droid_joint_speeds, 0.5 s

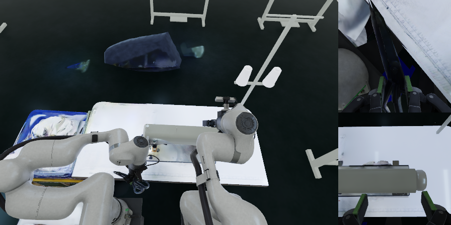R joints -3 -63 -7 -160 -2 127 -5, 353 -283 398, 49 1 -87, 0 -100 -1, 90. L joints -90 -69 81 -172 64 95 -123, 160 139 83, -27 20 -94, 68 -65 -34, 37. Camera -98 -36 1197, 54 -2 -84, 0 -100 2

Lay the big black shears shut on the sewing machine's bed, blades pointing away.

[0.00, 0.00, 0.00, 0.00, 0.00, 0.00, 0.00, 0.00, -0.60, -0.01, 0.07, 0.09, 0.25, 0.13, 0.11, 1.00]
